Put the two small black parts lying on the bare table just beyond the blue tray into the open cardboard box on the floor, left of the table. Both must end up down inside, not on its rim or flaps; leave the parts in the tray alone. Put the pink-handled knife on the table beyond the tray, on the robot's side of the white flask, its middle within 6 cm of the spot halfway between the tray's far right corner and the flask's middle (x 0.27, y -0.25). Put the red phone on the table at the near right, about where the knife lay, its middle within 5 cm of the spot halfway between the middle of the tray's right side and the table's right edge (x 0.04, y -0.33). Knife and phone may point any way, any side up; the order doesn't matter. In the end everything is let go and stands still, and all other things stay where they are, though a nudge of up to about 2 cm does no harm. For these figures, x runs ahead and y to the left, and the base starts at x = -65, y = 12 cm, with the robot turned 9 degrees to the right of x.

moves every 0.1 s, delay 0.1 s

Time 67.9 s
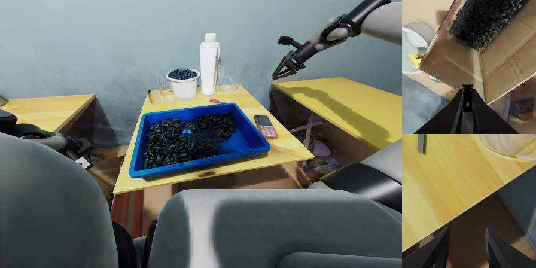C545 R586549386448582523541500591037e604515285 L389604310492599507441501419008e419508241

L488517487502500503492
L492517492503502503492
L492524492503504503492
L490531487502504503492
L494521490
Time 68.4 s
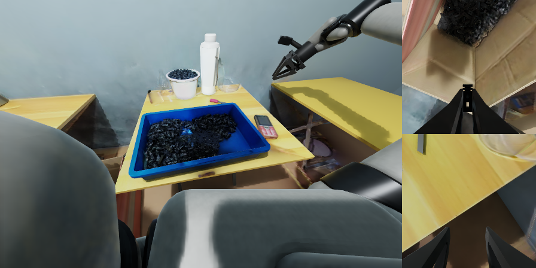C545 R586549386448582523541500591037e604515285 L383616304485598512438501421008e419510241

L496519494501504500492
L497525494501507500492
L497533490499509500492
L499523491498506499492
L500521495499505499492
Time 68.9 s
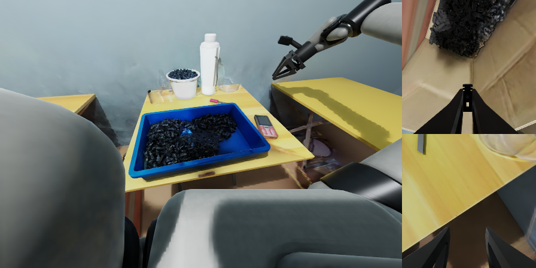C545 R586549386448582523541500591037e604515285 L382631297487598512430499429008e417515248

L502526496500507499492
L505534492499509499492
L504523493499506499492
L502522495499505500492
L502526497500507500492
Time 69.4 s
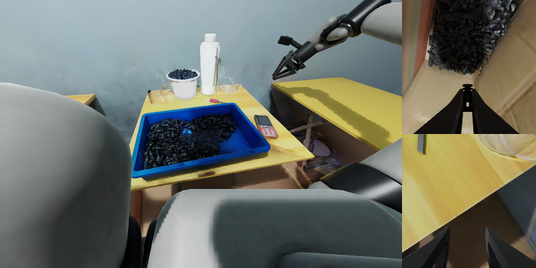C545 R586549386448582523541500591037e604515285 L384644293490599511422499438008e416522255

L506534493499509499492
L506523495499506499492
L503522495499505499492
L502527496500507499492
L504535491499509499492
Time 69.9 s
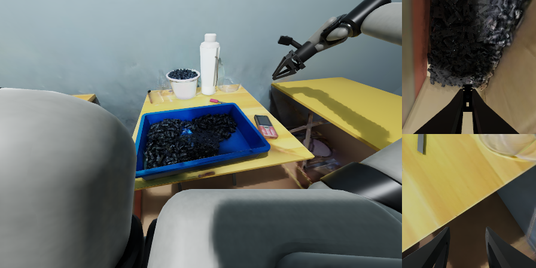C545 R586549386448582523541500591037e604515285 L386657289492599511415499448008e415531261

L508524495499506499492e498519504
L505522497499505499492e498519502
L502526493499506500492
L502532486498507500492
L507524492499505498492
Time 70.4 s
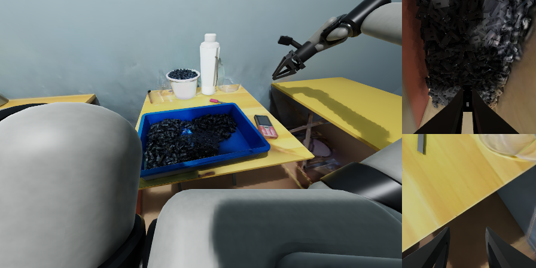C545 R586549386448582523541500591037e604515285 L388671286494599509409499459008e415542264

L505518498500505499492
L501516501500505500492
L499515501500504500492
L503514500500503499492
L502510501
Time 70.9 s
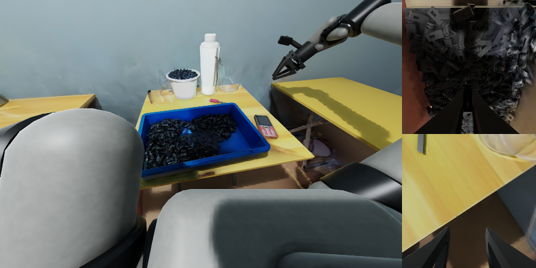C545 R586549386448582523541500591037e604515285 L391680282497600506406499467008e417552267

L500507502501502500492
L499506502
L499506503501502500492e498507496
L499506503e498507495
L500506497500501500492
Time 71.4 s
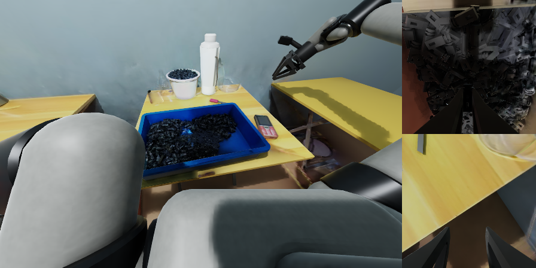C545 R586549386448582523541500591037e604515285 L392685284498600509404501471008e418556267

L498504493
L497501499
L495499503
L495498504
L496498504
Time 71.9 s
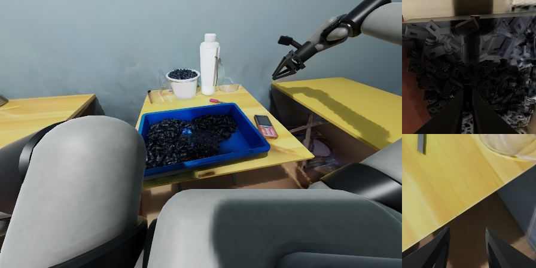C545 R586549386448582523541500591037e604515285 L393686281499600507404501471008e418558266

L497498504
L497499502
L498499502
L498499502
L500500502
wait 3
L500500500500500500519
L500500500500500500519
L500500500500500500516
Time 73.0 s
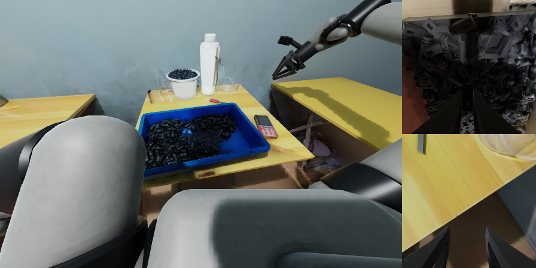C545 R586549386448582523541500591037e604515285 L392686281498600507404500471017e418558266

hold
hold
hold
hold
L496480506501495500500
L493460512502490501500
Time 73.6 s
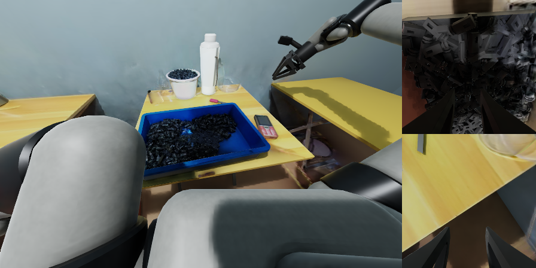C545 R586549386448582523541500591037e604515285 L392685282498600508404501471025e417556266

L485447516502487503500
L482446514502486503500
L487449512502486502500
L489450512502487502500
L489449512502487501500
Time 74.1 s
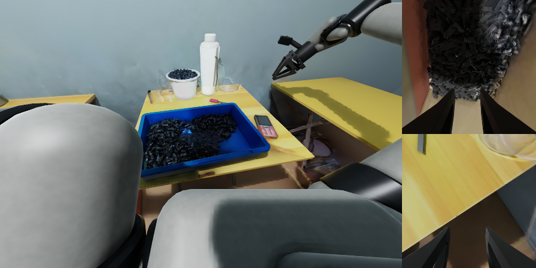C545 R586549386448582523541500591037e604515285 L387661290493599511413499451025e414535260

L489448513503487501500
L489449513503486502500
L490449513502486502500
L491450512502487501500
L490448515503487501500
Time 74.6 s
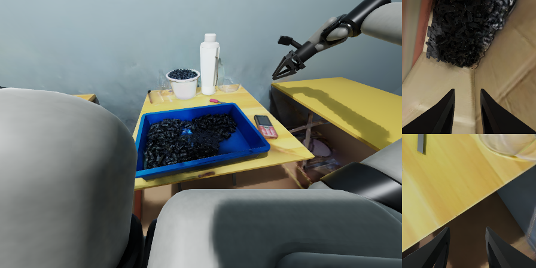C545 R586549386448582523541500591037e604515285 L382637295487598512426499433025e415519250

L491449514503487501500
L491449514503487501500
L496470508502493500500
L500490502
L504503496
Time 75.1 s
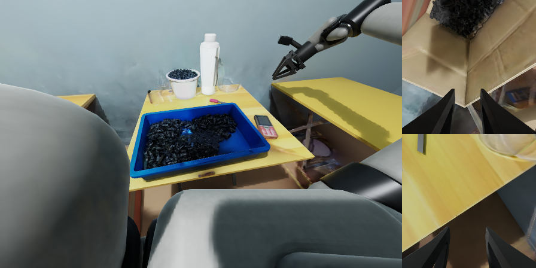C545 R586549386448582523541500591037e604515285 L376615303482597515440501420025e418510241

L505504497
L505503498
L504503498
L503502498
L502501499
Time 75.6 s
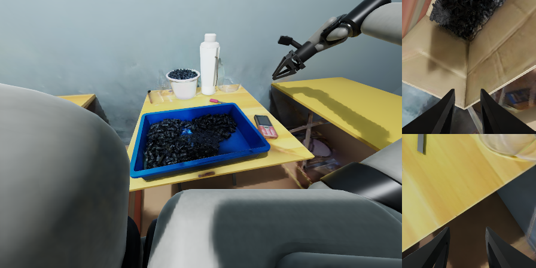C545 R586549386448582523541500591037e604515285 L377615302482597514440501420025e418510241

hold
hold
hold
hold
hold
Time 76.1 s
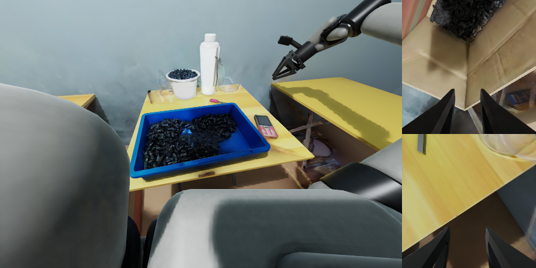C545 R586549386448582523541500591037e604515285 L377616302483597514439501420025e418510241

hold
hold
hold
hold
hold
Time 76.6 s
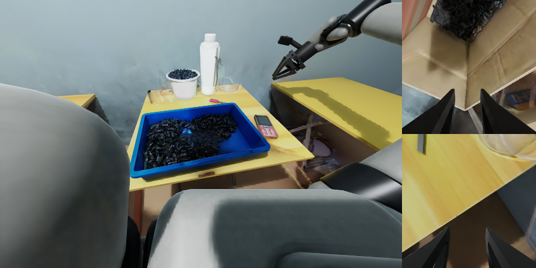C545 R586549386448582523541500591037e604515285 L378616302483598514439501420025e418510241

hold
hold
hold
hold
hold
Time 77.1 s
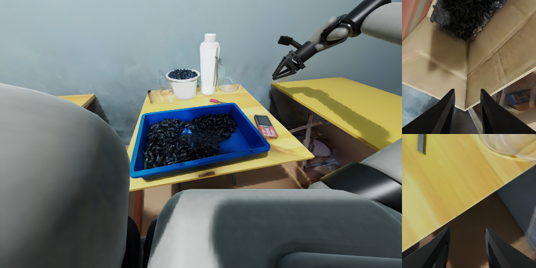C545 R586549386448582523541500591037e604515285 L378616302483598514439501420025e418510241

done
